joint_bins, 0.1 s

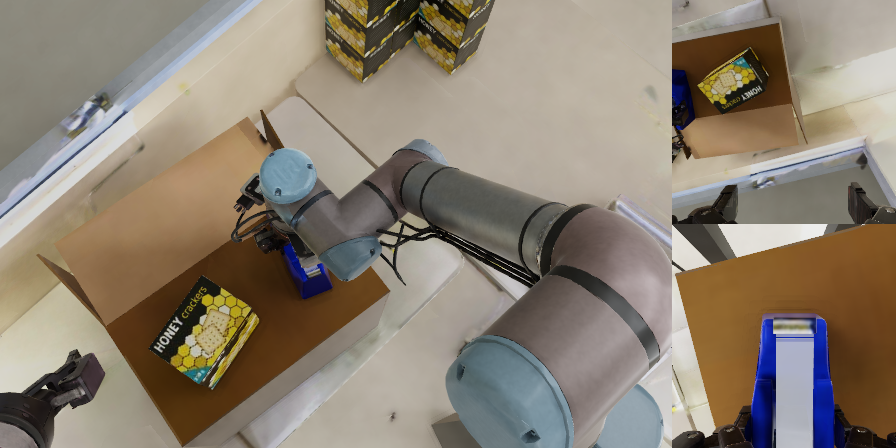R joints 106 -68 114 -136 -89 20, 491 -35 440, 0 0 -100, 14 99 1, 63. L joints 73 -127 111 -103 -81 -15, 375 317 859, 51 -3 -86, 5 100 0, 88. Camera 167 73 1574, 27 -15 -95, -49 -87 0

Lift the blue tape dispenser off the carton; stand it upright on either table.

128 122 125 138 128 128 117 128 128 128 128 128 128 255
